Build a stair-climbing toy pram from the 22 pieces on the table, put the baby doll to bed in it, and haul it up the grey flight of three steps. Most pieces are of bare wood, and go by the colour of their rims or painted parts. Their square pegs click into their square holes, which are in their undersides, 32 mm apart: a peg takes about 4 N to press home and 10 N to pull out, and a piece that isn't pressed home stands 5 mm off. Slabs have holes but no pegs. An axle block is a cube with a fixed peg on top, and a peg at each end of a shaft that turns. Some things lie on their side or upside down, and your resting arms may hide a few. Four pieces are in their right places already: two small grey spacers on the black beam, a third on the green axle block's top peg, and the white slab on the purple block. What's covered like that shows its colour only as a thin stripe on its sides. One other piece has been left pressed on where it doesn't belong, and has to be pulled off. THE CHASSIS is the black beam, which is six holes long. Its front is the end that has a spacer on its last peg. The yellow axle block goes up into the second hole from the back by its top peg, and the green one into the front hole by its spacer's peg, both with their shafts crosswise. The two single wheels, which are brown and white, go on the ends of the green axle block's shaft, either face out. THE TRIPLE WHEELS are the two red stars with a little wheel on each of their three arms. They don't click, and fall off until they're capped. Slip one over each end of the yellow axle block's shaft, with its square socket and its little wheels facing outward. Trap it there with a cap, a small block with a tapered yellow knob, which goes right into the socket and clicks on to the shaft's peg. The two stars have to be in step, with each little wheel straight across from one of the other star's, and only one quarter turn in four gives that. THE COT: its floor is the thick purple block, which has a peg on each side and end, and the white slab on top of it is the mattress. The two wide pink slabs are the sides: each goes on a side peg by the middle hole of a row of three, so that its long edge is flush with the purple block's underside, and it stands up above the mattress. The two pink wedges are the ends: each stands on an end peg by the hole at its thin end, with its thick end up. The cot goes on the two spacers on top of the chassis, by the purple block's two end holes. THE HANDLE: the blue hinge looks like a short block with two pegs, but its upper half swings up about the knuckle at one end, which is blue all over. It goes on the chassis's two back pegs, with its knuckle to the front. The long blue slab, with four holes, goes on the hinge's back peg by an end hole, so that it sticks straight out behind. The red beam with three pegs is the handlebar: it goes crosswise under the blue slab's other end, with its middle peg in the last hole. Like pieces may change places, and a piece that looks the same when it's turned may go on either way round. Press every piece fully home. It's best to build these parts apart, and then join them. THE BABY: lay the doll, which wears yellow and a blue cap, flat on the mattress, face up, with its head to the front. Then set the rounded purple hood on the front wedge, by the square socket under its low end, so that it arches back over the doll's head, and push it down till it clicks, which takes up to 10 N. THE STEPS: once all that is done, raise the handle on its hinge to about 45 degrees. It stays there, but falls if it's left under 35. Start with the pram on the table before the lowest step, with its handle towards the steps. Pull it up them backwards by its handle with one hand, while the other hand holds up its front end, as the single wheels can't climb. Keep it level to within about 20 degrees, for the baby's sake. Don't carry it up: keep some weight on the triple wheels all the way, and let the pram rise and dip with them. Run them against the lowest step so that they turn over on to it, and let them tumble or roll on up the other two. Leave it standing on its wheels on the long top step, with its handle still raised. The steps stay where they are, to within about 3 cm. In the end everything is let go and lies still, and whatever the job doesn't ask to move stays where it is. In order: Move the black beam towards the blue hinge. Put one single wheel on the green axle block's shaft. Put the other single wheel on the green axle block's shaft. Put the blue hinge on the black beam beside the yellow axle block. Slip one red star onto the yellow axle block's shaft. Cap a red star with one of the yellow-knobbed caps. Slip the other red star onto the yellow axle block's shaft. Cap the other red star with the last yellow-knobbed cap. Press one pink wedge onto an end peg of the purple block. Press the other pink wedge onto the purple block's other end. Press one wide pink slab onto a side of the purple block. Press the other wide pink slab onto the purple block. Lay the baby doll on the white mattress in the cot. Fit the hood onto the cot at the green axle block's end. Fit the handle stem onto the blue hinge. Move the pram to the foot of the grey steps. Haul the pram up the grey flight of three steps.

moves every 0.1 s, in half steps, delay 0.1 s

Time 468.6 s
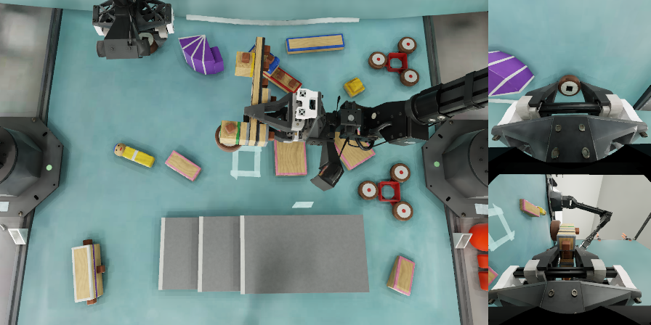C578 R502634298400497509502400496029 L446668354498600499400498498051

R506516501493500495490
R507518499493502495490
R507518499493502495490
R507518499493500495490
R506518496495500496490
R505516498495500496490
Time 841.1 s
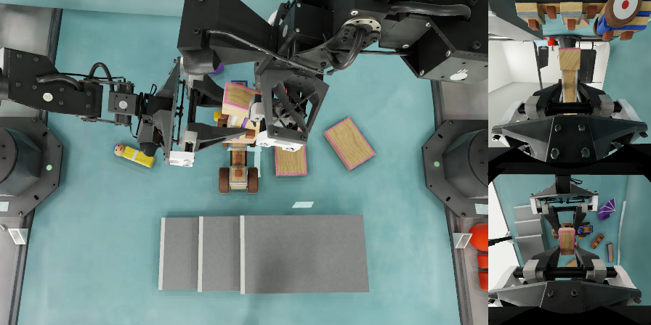C578 R507605289475597502508500600031 L504614292598520496504502600031

R499504491 L499510497
R498504490 L499510497
R498506490 L499510497
R498504490 L499512497
R498506490 L499512497
R499506491 L499512497
R499504491498496499514 L499512497
R499504491498498499513 L499512497
R498506490499498497511 L499512497
R500506496 L498508495
R500506496 L498506495
R500506496 L498506495
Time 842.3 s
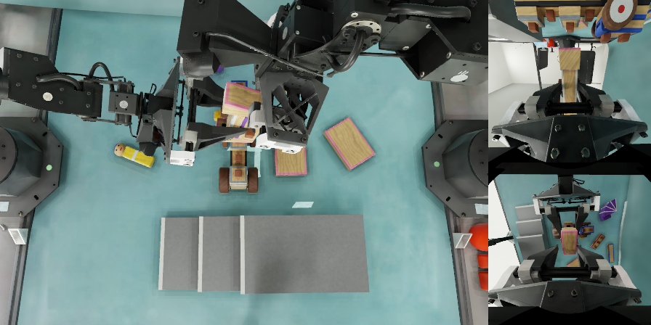C578 R507605288475597501508501600042 L504615292598521497503501600031

R500506496 L501506494
R500506496 L499506493
R499504497 L499506493
R499504497 L501506494
R499504497 L501506494
R499504497 L499506493
R497504497 L501506494
R498504495 L499506493
R499504497 L499506493
R497504497 L501506494
R497504497 L501506494
R497504497 L499506493
R497504497 L499506493
R499504497 L499506493
R497504497 L500506496
R497504497 L499506493
R510486496 L501506494
R521468496 L499506493
R542476503497510497500 L499506493
R556490511495522496500 L501506494
R569550523491538490524 L499506493
R571602532489548485524 L499506493
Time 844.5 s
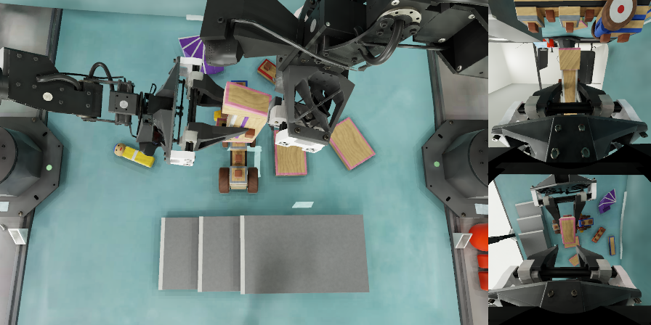C578 R516604288478598501519503598052 L504615292598521497503501600031

R576628537490554483513 L501506494
R580632532490554483500 L501504494
R589628525492552483500 L509508504495496507490
R594624520492550483500 L519510517490488513490
R600618514494548484500 L532510531478476526490
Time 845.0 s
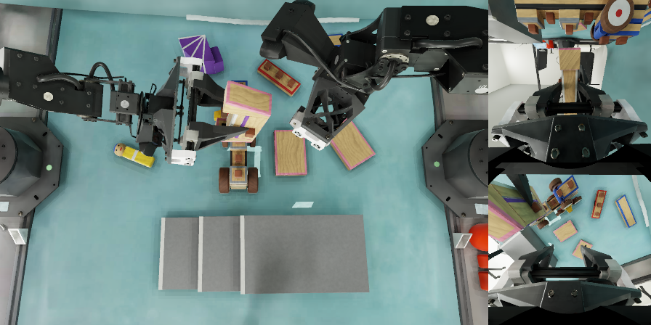C578 R533631294490599500558506581065 L505617294597525500499504600031

R606614512494548484500 L543506538470468531490
R603600509495542485500 L540508534462462538490
R598590505495538485500 L537504526457460540490
R580580501497528488500 L525504508454460541490
R565572501498522488500 L516502498452460541490
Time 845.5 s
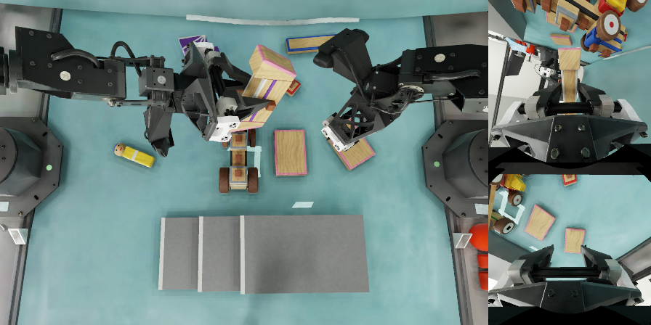C578 R552649295497600498580503560065 L510619305585551515467527590031

R539560499498512490500 L506504485457462540490
R523554501499506493500 L497508477454462541490
R514540502499502493500 L488510467456462542490
R514528502499502493500 L483512458455460544490
R514518502499500493500 L475508450459460546490
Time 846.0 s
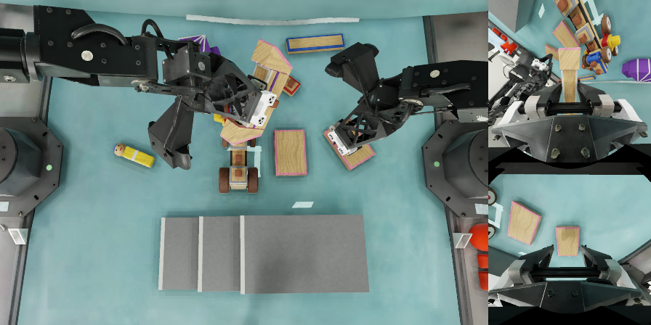C578 R556658295498600498584503554065 L507624303554583515426539555031

R517516501499500493500 L470504444461460546490
R514514502499500493500 L462496440464460548490
R515514500499500493500 L458490436465460551490
R513514501499502493500 L453484437472464551490
R513514501499502493500 L452476438476468546490
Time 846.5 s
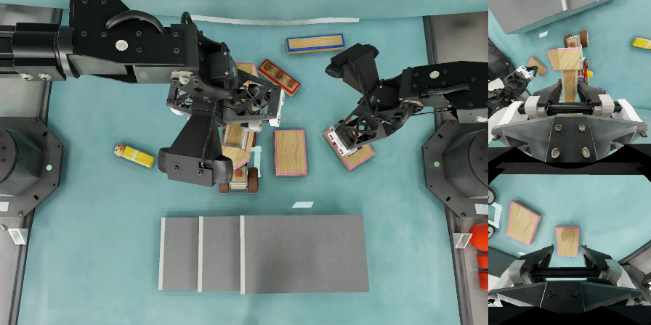C578 R557658295498600498584503554065 L498625292517599500402516514031

R514514502499500493500 L458482445483476540490
R512514503499500493500 L463484454488480534490
R512514503499500493500 L478502469493490521490
R514514502499500493500 L490514478497500507490
R513514501499500493500 L497514486
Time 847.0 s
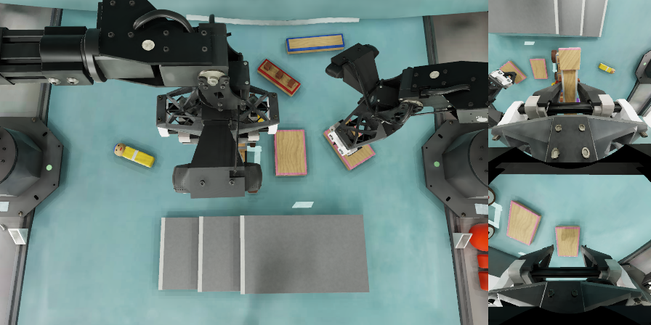C578 R557658295498600498584503554065 L491624286496600492400496498031

R513512501499500493500 L495508485
R513514499499500493500 L495502485
R514514502499500493500 L495500487
R513514501499500493500 L495500487
R513514501499500493500 L495500487
R513514501499500493500 L495500487
R514514502499500493500 L495500487
R512514503499500493500 L495502487
R513514501499500493500 L496500490
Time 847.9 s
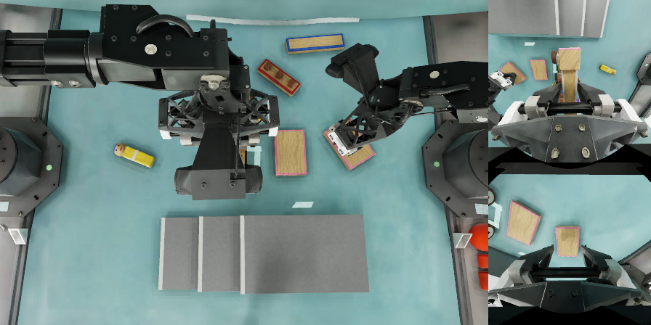C578 R557658295498600498584503554065 L491625285497600492400496498031

R515514500499500493500 L495498496
R513514501499500493500 L495500496
R514514502499500493500 L497500497
R512514503499500493500 L497498497
R514514502499500493500
R514514502499500493500 L497498497
R513512501499500493500 L497498497
R513514501499500493500 L497498497
R514514502499500493500 L497498497
R514512502499502493500 L497498497
R514520497499500491500 L497498497
R513526495499498491500 L497498497
R514532493498496490500 L497498497
